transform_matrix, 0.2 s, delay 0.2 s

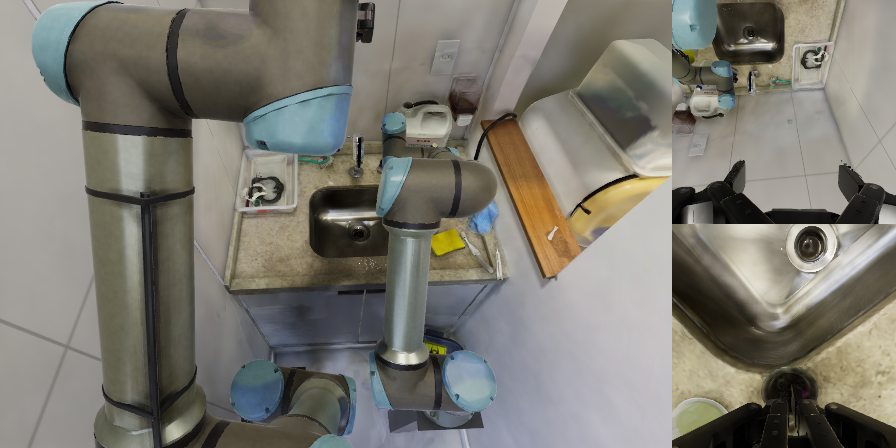R 757 -198 24, 14 -16 -98, 64 76 -4, 6. L 367 68 789, 71 6 -71, 2 100 10, 88. Camera -123 48 1062, 55 -1 -84, -4 -100 -2
right matrix: -0.754 0.643 0.135 0.757 0.624 0.765 -0.161 -0.198 -0.207 -0.037 -0.978 0.024; gripper: 0.006
left matrix: -0.708 0.017 0.706 0.367 0.081 0.995 0.057 0.068 -0.701 0.098 -0.706 0.789; gripper: 0.088

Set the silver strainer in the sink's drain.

right matrix: -0.754 0.643 0.134 0.753 0.624 0.765 -0.161 -0.194 -0.206 -0.038 -0.978 0.048; gripper: 0.000
left matrix: -0.708 0.016 0.706 0.367 0.080 0.995 0.058 0.068 -0.702 0.098 -0.706 0.789
